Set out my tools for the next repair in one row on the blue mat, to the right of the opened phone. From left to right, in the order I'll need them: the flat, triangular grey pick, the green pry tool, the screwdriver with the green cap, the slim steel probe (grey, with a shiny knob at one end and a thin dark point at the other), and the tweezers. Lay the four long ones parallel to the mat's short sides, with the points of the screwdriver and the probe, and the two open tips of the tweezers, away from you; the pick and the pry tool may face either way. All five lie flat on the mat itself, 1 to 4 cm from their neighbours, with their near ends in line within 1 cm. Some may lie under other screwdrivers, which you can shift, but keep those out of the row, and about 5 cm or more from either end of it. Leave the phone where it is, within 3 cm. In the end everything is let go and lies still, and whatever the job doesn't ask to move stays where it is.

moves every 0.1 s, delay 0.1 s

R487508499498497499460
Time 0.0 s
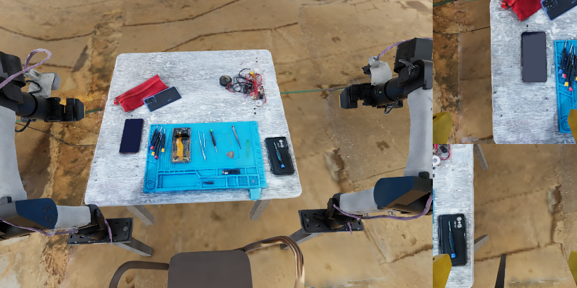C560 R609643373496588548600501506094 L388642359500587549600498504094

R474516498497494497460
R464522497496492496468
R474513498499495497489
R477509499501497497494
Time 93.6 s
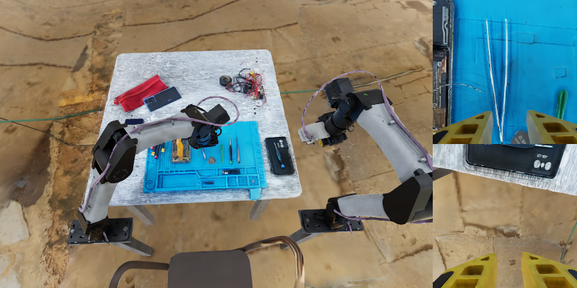C560 R589676359496599516471484594019 L489705372501595532599493515027

L497518502497500503500
L497513501498500502500
L497511501498500502500
L497512501
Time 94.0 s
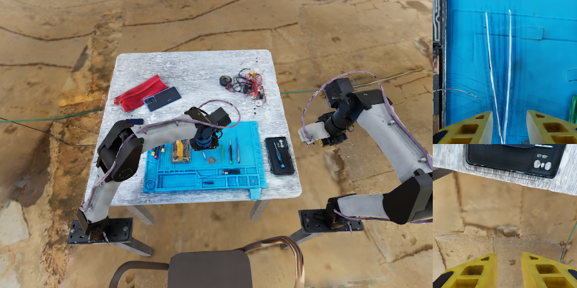C560 R589676359496599516471484594019 L488710372499596530599497515027

L497513501498500502500
L497513501498500502500
L497510501
L497509501
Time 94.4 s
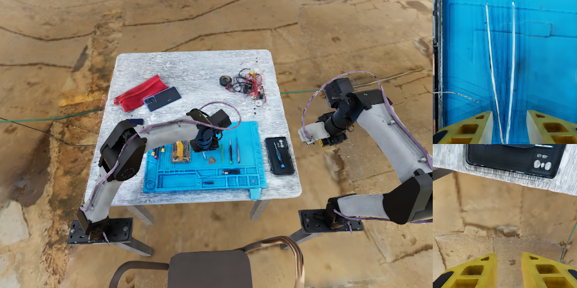C560 R589676359496599516471484594019 L488713371497596528599499515027

L497509501498500502500
L497508501
L497508501
L497505501
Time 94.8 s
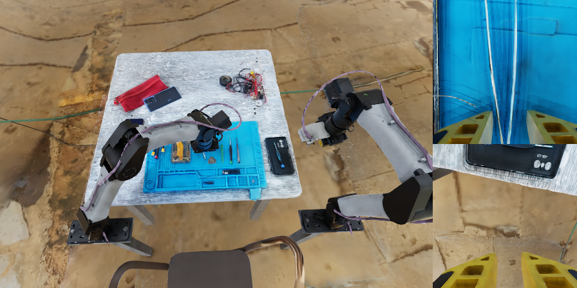C560 R589676359496599516471484594019 L488715371496596527599500515027

L498501502
L498501502
L498501502
L497502501
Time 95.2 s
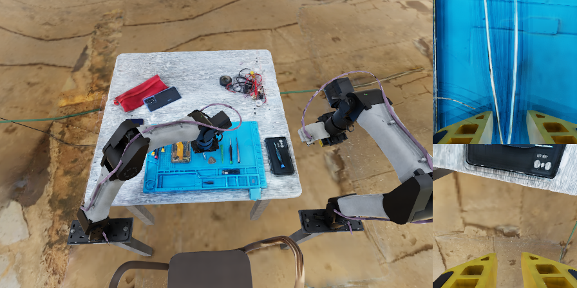C560 R589676359496599516471484594019 L488715371496596527599500515027

L498502500
L499501499
hold
hold
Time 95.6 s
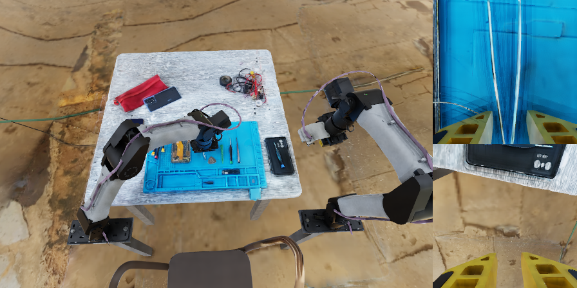C560 R589676359496599516471484594019 L487715372495596527599501515027

L500500499500500499473
L500500499500500499473
L500501499500500499489
hold
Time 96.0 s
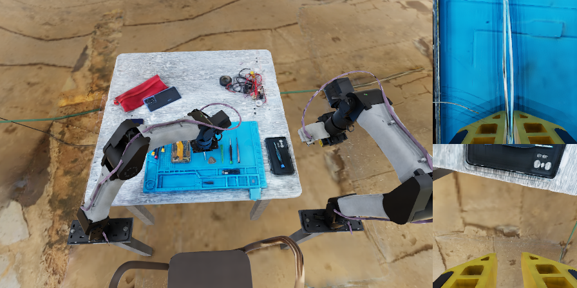C560 R589676359496599516471484594019 L487715372495596527599501515005

hold
hold
hold
hold
hold
